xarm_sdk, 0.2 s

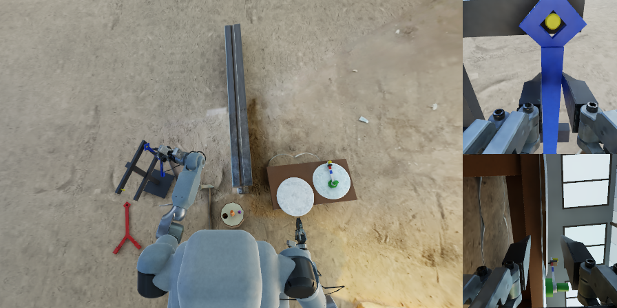R 207 -392 138, 100 5 5, -5 -6 100, 30. L 572 436 292, 33 90 -30, 94 -34 0, 18. Camera 79 -26 1516, 36 1 -93, 0 -100 -1
right.set_servo_cartesian([207.1, -391.6, 138.0, 87.1, -3.1, 92.9])
right.set_gripper_position(253)
left.set_servo_cartesian([571.5, 435.6, 292.2, 179.7, -72.5, 70.3])
left.set_gripper_position(148)

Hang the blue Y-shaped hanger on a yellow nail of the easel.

right.set_gripper_position(248)
left.set_servo_cartesian([573.6, 442.6, 292.9, 179.3, -72.7, 70.8])
left.set_gripper_position(0)
